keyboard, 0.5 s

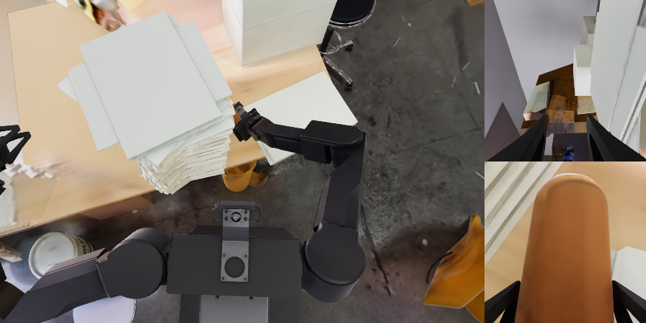R -8 1163 523, -46 74 49, 72 -1 69, 75. L -487 658 271, 85 0 53, 0 100 0, 34. Camera 1223, 0 95 30, 100 0 0

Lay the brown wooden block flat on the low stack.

R> s1 x40
